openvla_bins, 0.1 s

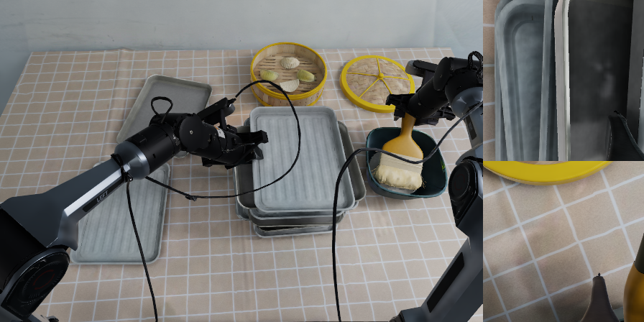R 407 -106 794, 8 23 97, 95 27 -14, 43. L 24 -11 676, 56 16 81, 80 -33 -50, 20. Camera 727, 0 -50 -86

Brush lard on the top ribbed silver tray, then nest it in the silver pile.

128 128 128 128 128 128 0 128 128 128 127 128 128 39
